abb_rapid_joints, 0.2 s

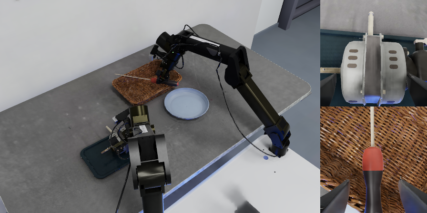R joints 13 139 138 -65 -7 -20, 543 -157 93, 32 20 -92, 56 -83 1, 54. L joints -30 90 52 -14 -22 -25, 369 161 79, 66 3 -75, 5 -100 1, 78. Camera -310 533 996, 56 -45 -70, -63 -78 0
T_ROB_R: MoveAbsJ [13.0,139.0,138.1,-65.1,-7.1,-20.3], vmax, fine, tool0;
T_ROB_R: g_MoveTo 53.8;
T_ROB_L: MoveAbsJ [-29.8,90.5,52.1,-13.7,-21.7,-25.3], vmax, fine, tool0;
T_ROB_L: g_MoveTo 78.4;

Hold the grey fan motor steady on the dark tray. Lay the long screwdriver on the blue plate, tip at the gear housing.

T_ROB_R: MoveAbsJ [13.2,140.6,137.5,-63.6,-7.1,-20.0], vmax, fine, tool0;
T_ROB_R: g_MoveTo 43.9;
T_ROB_L: MoveAbsJ [-29.7,90.6,51.9,-13.9,-21.0,-25.0], vmax, fine, tool0;
T_ROB_L: g_MoveTo 54.9;
